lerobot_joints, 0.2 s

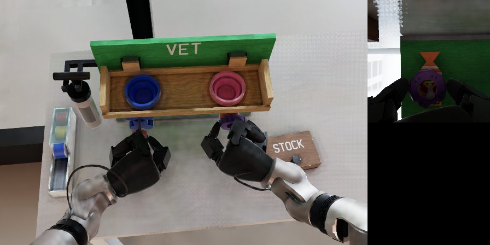R joints -39 -34 79 32 -95 43 -38, 365 -70 88, 95 -4 -31, 5 100 1, 51, tips -14 52 130, -16 113 128, -47 42 59. L joints -37 40 -73 35 93 31 54, 358 115 66, 92 0 -38, -1 -100 -3, 33, tips 7 64 125, 9 105 132, 45 42 55. Camera 51 56 776, 43 -4 -90, -10 -100 0
{"right_j1.pos": -38.7, "right_j2.pos": -33.6, "right_j3.pos": 78.9, "right_j4.pos": 32.1, "right_j5.pos": -95.0, "right_j6.pos": 43.3, "right_j7.pos": -37.7, "right_grip.pos": 54, "right_thumb_x.pos": -13.8, "right_thumb_y.pos": 51.9, "right_thumb_z.pos": 129.9, "right_index_x.pos": -15.7, "right_index_y.pos": 112.7, "right_index_z.pos": 127.5, "right_middle_x.pos": -47.5, "right_middle_y.pos": 42.1, "right_middle_z.pos": 59.2, "left_j1.pos": -37.2, "left_j2.pos": 40.4, "left_j3.pos": -73.3, "left_j4.pos": 35.4, "left_j5.pos": 93.2, "left_j6.pos": 30.9, "left_j7.pos": 54.1, "left_grip.pos": 34, "left_thumb_x.pos": 7.4, "left_thumb_y.pos": 63.6, "left_thumb_z.pos": 124.9, "left_index_x.pos": 8.8, "left_index_y.pos": 105.2, "left_index_z.pos": 132.1, "left_middle_x.pos": 45.1, "left_middle_y.pos": 41.8, "left_middle_z.pos": 55.5}

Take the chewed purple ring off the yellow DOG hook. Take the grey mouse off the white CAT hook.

{"right_j1.pos": -38.5, "right_j2.pos": -36.4, "right_j3.pos": 80.5, "right_j4.pos": 25.9, "right_j5.pos": -97.8, "right_j6.pos": 43.8, "right_j7.pos": -33.4, "right_grip.pos": 32, "right_thumb_x.pos": -13.8, "right_thumb_y.pos": 51.9, "right_thumb_z.pos": 129.9, "right_index_x.pos": -15.7, "right_index_y.pos": 112.8, "right_index_z.pos": 127.5, "right_middle_x.pos": -47.5, "right_middle_y.pos": 42.1, "right_middle_z.pos": 59.1, "left_j1.pos": -31.9, "left_j2.pos": 45.3, "left_j3.pos": -74.0, "left_j4.pos": 22.8, "left_j5.pos": 94.3, "left_j6.pos": 34.6, "left_j7.pos": 46.5, "left_grip.pos": 14, "left_thumb_x.pos": 7.4, "left_thumb_y.pos": 63.5, "left_thumb_z.pos": 124.9, "left_index_x.pos": 8.9, "left_index_y.pos": 105.4, "left_index_z.pos": 132.1, "left_middle_x.pos": 45.1, "left_middle_y.pos": 41.8, "left_middle_z.pos": 55.5}
